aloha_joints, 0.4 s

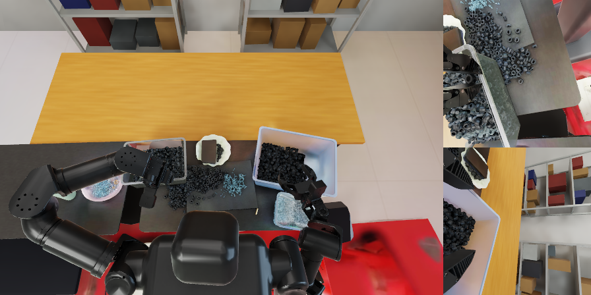R joints 24 -8 -47 -160 -27 63 39, 368 -327 252, 92 28 -28, 29 -96 -3, 94. L joints 48 123 51 -127 -14 -39 -65, 332 201 184, 16 3 -99, 27 96 7, 15. Camera 58 -32 1170, 40 -1 -92, -1 -100 1
[0.844, 2.140, 0.894, -2.218, -0.250, -0.689, -1.137, 0.16, 0.413, -0.139, -0.818, -2.796, -0.470, 1.102, 0.672, 1.00]

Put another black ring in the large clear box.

[0.979, 2.191, 0.940, -1.976, -0.670, -0.926, -0.852, 0.00, 0.413, -0.139, -0.818, -2.796, -0.470, 1.102, 0.672, 1.00]
